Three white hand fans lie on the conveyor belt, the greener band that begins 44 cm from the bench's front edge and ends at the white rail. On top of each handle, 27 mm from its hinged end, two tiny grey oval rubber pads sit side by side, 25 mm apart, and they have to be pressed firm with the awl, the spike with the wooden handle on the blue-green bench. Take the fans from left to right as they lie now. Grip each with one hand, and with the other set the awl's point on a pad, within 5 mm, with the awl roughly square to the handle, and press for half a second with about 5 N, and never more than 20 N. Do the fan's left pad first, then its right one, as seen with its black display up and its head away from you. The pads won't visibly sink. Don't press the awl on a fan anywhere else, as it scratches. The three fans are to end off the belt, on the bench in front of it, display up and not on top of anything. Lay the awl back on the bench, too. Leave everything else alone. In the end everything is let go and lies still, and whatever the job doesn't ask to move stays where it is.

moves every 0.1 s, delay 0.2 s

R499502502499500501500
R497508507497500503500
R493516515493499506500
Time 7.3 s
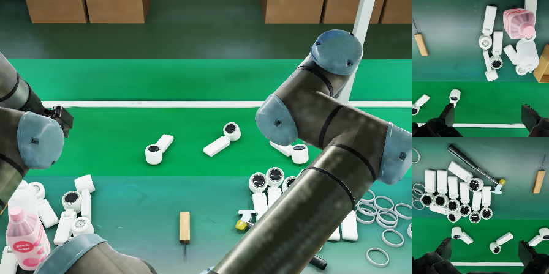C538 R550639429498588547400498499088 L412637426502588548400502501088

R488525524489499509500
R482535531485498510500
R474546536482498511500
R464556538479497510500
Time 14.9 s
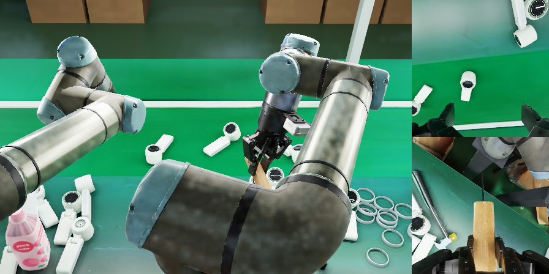C538 R531666426475594478418467453030 L438675490507589546401500514088

L526590548499505501500
L521583537499504501500
L516571527499504501500
L512555518
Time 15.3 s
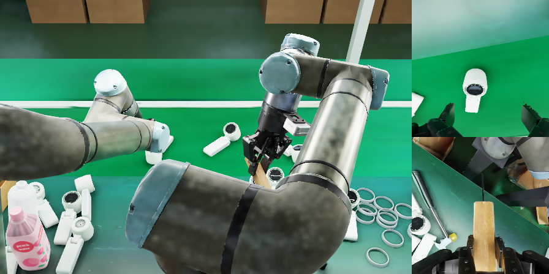C538 R531666426475594478418467453030 L447708509509589545402500520088

L508534510
L504515505
L501503502
hold
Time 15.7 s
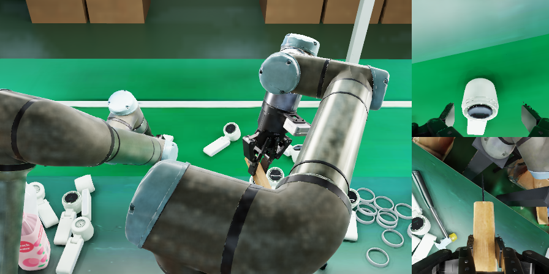C538 R531666426475594478418467453030 L450723514510589544402500522088

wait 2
L502505503500503500500
L504510506500504500500
L504513507500505500500
L504513507500503500500
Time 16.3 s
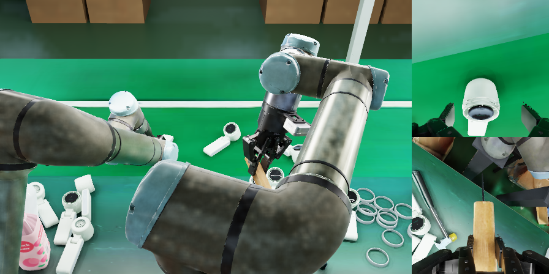C538 R531666426475594478418467453030 L451724515511589544403500525088

L503513507500503500500
L503512507500503500500
L503513506
L503514507
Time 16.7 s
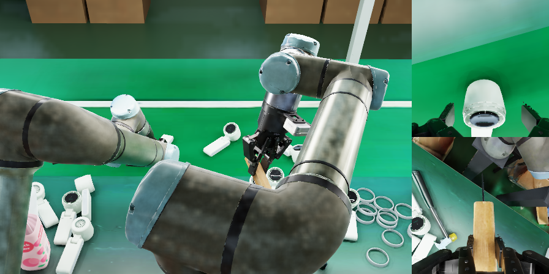C538 R531666426475594478418467453030 L453729518513589543404500529088

L502511505
L501508504
L501506503
L501505502500500500460
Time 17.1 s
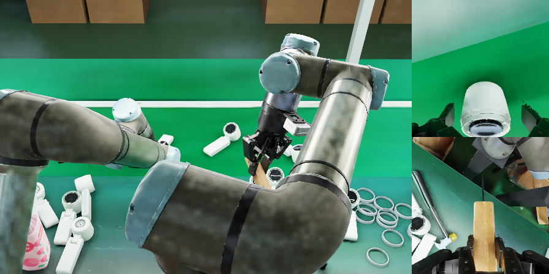C538 R531666426475594478418467453030 L453732519513589543404500529088

L500501501500500500460
L500499500500500500460
L500499500500500500460
L500498500500500500460
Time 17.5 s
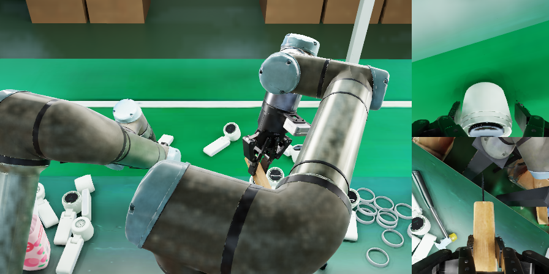C538 R531666426475594478418467453030 L453734520513589543404500529060

L500498500500500500460
L499492498500500500460
L499485496501499500490
L498475485501496500490
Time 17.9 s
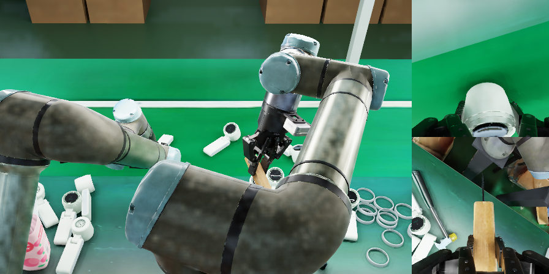C538 R531666426475594478418467453030 L453733520513589543404500529060

L497470476500492500490
L497474474500492499490
L498481479500494499490
L499492489500497500490
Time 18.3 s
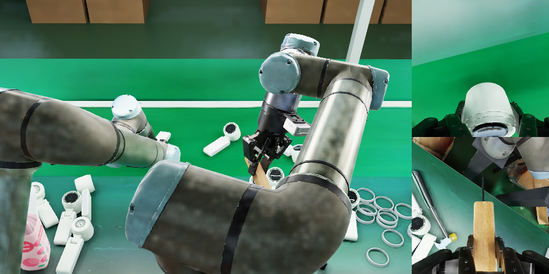C538 R531666426475594478418467453030 L452724513510589544402500522060

L500495496
hold
hold
hold
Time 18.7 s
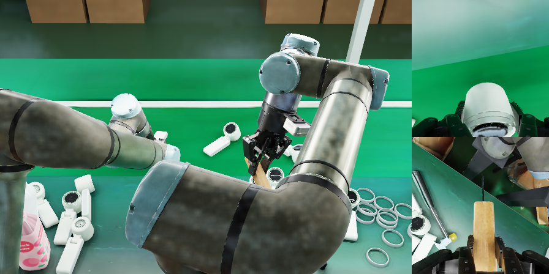C538 R531666426475594478418467453030 L452722510508589544402500520060

L501500494
L502504479500498500490
L503508456500495500490
L501512436500493500490
L497514423500492500490
L491515418500492500490
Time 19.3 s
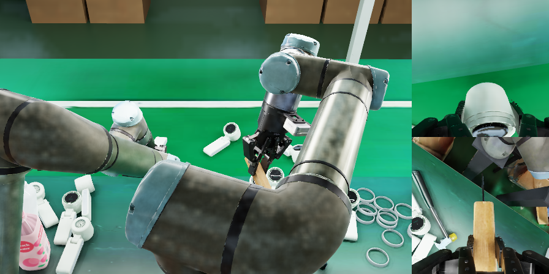C538 R531666426475594478418467453030 L453725497506589544401500515060

L486514419500492500490
L483513427501492500490
L483510441501494500490
L487507462501496500490
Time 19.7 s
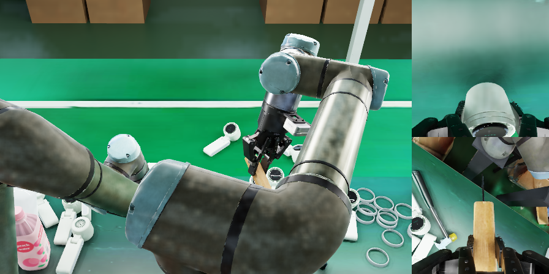C538 R531666426475594478418467453030 L450730468502589545400500504060

L493502483
L498501496
hold
hold
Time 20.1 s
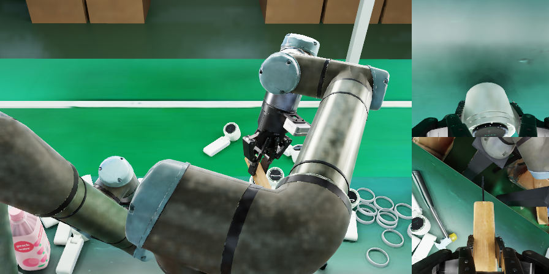C538 R531666426475594478418467453030 L447732458500589546400500501060

hold
L500501500499500500490
L500502499
L500503499498500500490
L499503499
L499503500497500500490
L500503500
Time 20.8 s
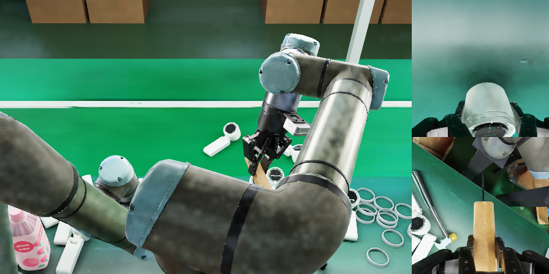C538 R531666426475594478418467453030 L447732458500590544400500501060

L500502500
hold
hold
hold
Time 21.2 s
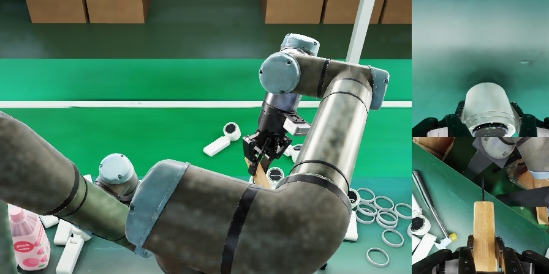C538 R531666426475594478418467453030 L447733458500590543400500501060

R498500503500498501490
R492503509501495504490
R483506519503490509490
R473510528505485513490
R465512537506481517490
R457516542508478520490
R450518547510476523490
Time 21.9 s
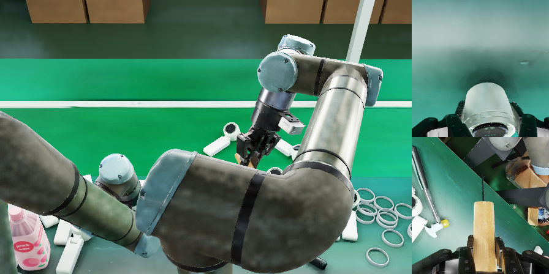C538 R522669435466591477433459438030 L447733458500590543400500501060

R444520549512475525490
R439522550513475527490
R435524549514476527490
R433525547516477527490
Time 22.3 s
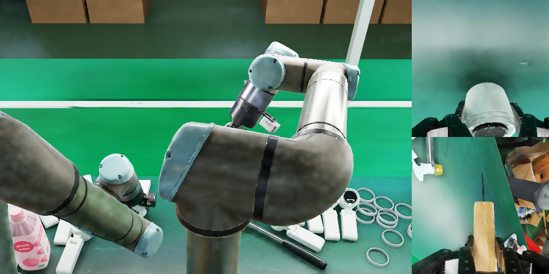C538 R501676451446580474470453417030 L447733458500590543400500501060

R433525544516479527490
R435526539516482526490
R439526535515485524490
R444525530515487521490
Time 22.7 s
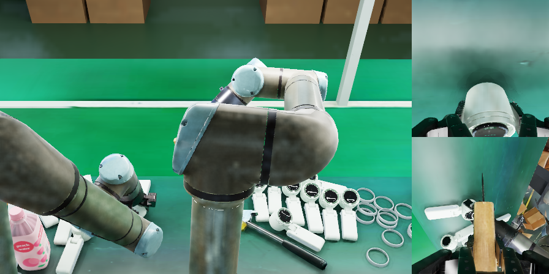C538 R476685467428563470509466406030 L447733458500591543400500501060

R451523525513490519490
R459519519511492515490
R470515514508495511490
R482510509506497507490
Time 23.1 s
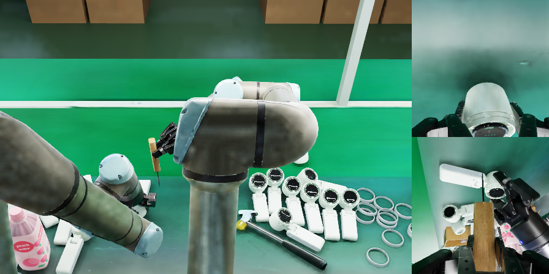C538 R457693476418548469528487405030 L447733458500591543400500501060

R492505504502499503490
R498502502
hold
hold
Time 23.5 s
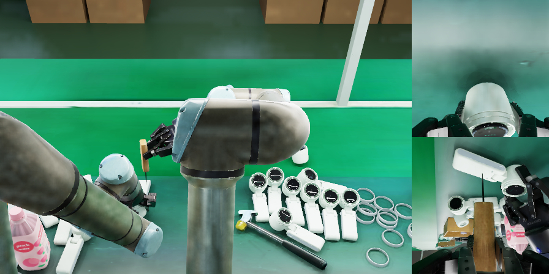C538 R453695477416545469532493405030 L447733458500591543400500501060

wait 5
R500500499
R500500498
R500501497
R500501497
R499500497
R499499497
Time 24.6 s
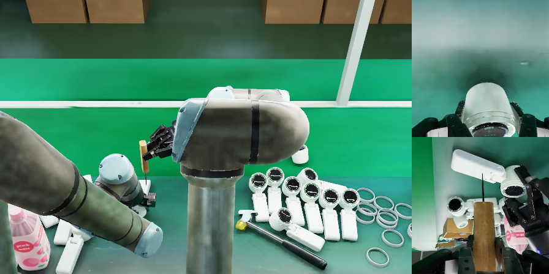C538 R453696477416545468532492405030 L447733458500591543400500501060

R499499496
R500499496
R500500497
R499500497
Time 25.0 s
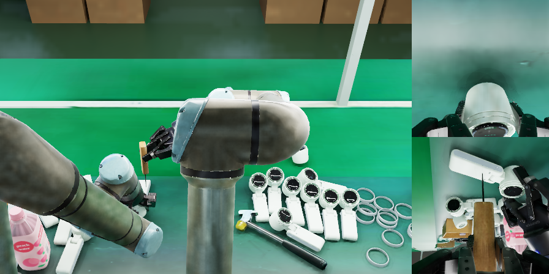C538 R453697476416545468532492405030 L447733458500591543400500501060

R499500497
R499499497
R500499497
R499499497
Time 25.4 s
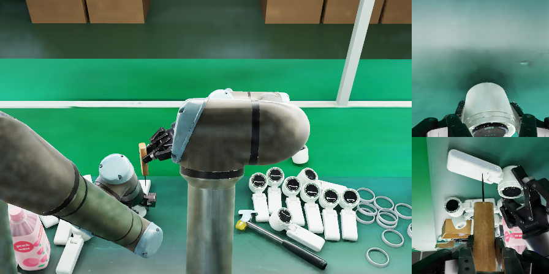C538 R452697475416545468532492405030 L447733458500591543400500501060

R499500497
R499500497
R500499497
R499499497
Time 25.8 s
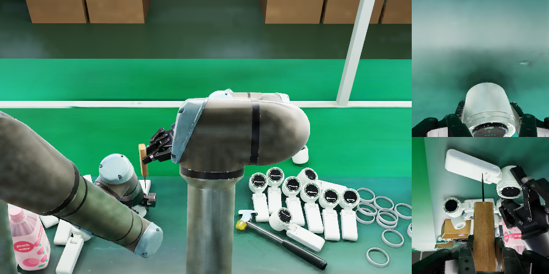C538 R452698474416545468532492405030 L447733458500591543400500501060

R499499498
R499500497
R499499497
R499499497
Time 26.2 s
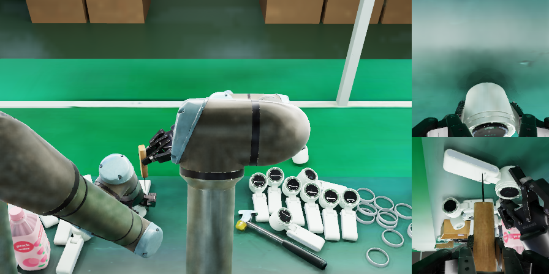C538 R452698474416545468532492405030 L447733458500591543400500501060

R499499498
R499499498
R499500498
R499500498
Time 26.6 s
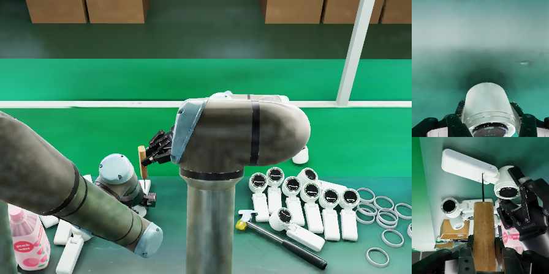C538 R452698473416545468532492405030 L447733458500591543400500501060

R498500498
R498499498
R498499498
R499499499
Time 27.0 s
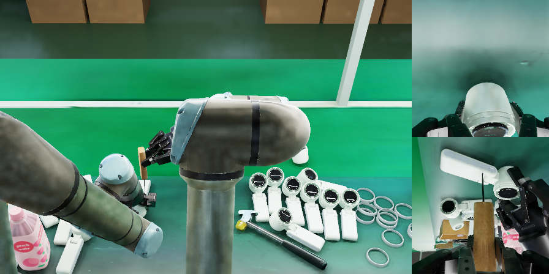C538 R452698472416545468532492405030 L447733458500591543400500501060

R499499499
R499499499
R498500499
R498500499
R500500500
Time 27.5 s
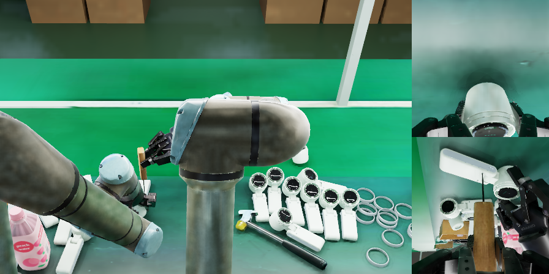C538 R451699472416545468532492405030 L447733458500591543400500501060

R500500500
hold
hold
hold
R500501500
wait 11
R500499500
R500497500
R497495500
R494494500
R492493500
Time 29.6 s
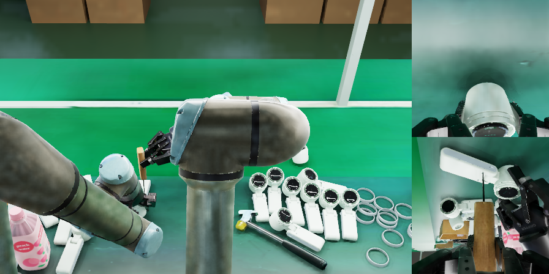C538 R451698472416545468532492405030 L447733458500591543400500501060

R492493501
R493493501
R494494501
R496495500
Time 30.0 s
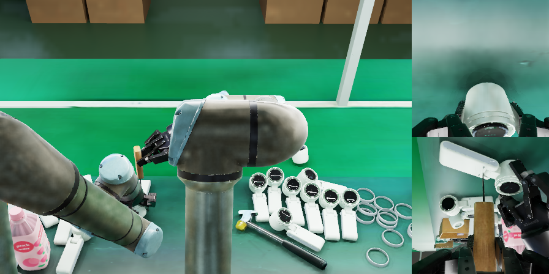C538 R448697472416545468532492405030 L447733458500591543400500501060

R496497500
R496499500
R495500500
R496501500
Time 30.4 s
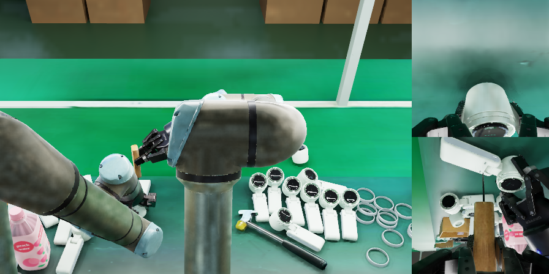C538 R447696472416545468532493405030 L447733458500591543400500501060

R496501500
R497502500
R497502499
R498503499
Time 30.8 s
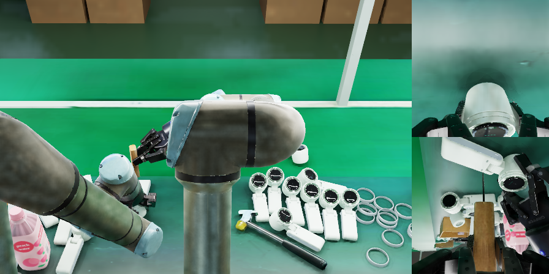C538 R446696472416545469532493405030 L447733458500591543400500501060

R498503499
R498502500
R498501500
R499502500
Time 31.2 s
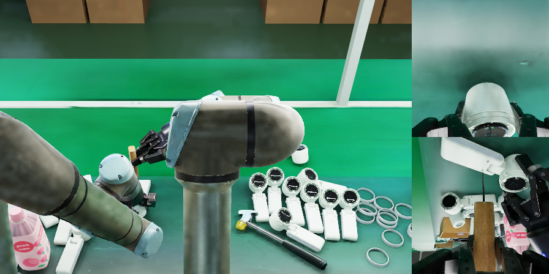C538 R445697472416545469532493405030 L447733458500591543400500501060

R499502500
R500503500
R500502499
R500503499
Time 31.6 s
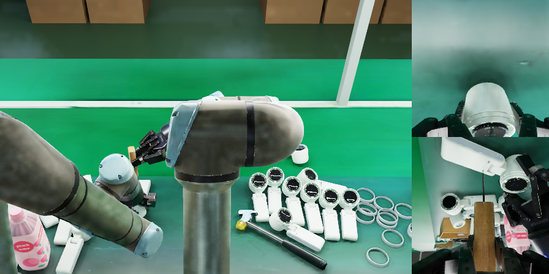C538 R445698472416545469532493405030 L447733458500591543400500501060

R500503499
hold
hold
hold
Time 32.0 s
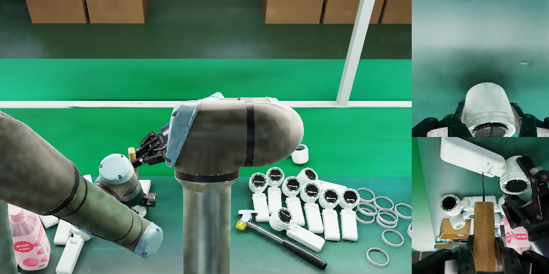C538 R445699472416545469532493405030 L447733458500591543400500501060

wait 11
R502494500
R503488499
R516475502500503500490
R527466505501505500490
R543461510502507499490
R548463511502508499490
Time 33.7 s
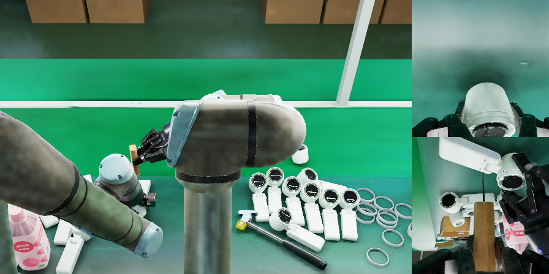C538 R450692473415545471529492405030 L447733458500591543400500501060

R553463514502508499490
R552463513502508500490
R553463514502508500490
R553463513502509499490
